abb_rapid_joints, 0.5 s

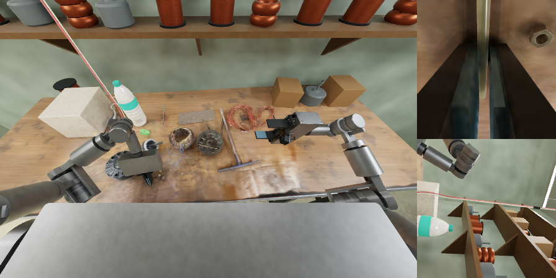R joints 131 -70 68 78 127 -78 9, 367 -188 274, -12 98 16, -15 -18 97, 68. L joints -119 -75 145 -107 -60 115 -82, 279 278 17, -40 -8 -91, 19 -98 0, 4. Torso joints 229. Base. Head 0 54. Camera 77 1 633, 58 1 -82, 0 -100 -1
T_ROB_R: MoveAbsJ [130.7,-69.8,68.1,77.9,126.6,-77.7,8.8], vmax, fine, tool0;
T_ROB_R: g_MoveTo 67.5;
T_ROB_L: MoveAbsJ [-119.4,-75.0,144.5,-106.5,-59.9,114.9,-82.1], vmax, fine, tool0;
T_ROB_L: g_MoveTo 3.9;
Set_torso [229.4];
Set_base [0.0,0.0,0.0];
Set_head [0.0,54.4];

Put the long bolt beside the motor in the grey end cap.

T_ROB_L: MoveAbsJ [-128.8,-76.2,140.2,-113.2,-75.0,123.8,-94.5], vmax, fine, tool0;
T_ROB_L: g_MoveTo 0.0;
Set_head [0.0,54.3];
